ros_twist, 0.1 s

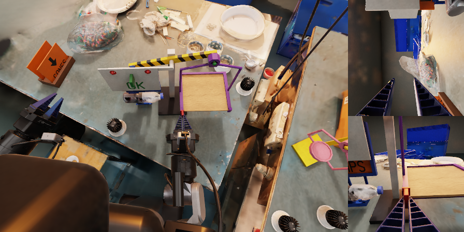R 384 -173 128, 99 13 0, 13 -99 -1, 8. L 367 273 219, 91 -42 -1, -1 0 -100, 36. Camera 146 -165 762, 35 4 -94, 11 -99 0

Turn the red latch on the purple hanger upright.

right_twist: {linear: {x: -0.001, y: -0.005, z: -0.001}, angular: {x: 0.06, y: 0.00, z: -0.04}}
right_gripper: {position: 0.000}
left_twist: {linear: {x: 0.000, y: 0.000, z: 0.000}, angular: {x: 0.00, y: 0.00, z: 0.00}}
left_gripper: {position: 0.036}
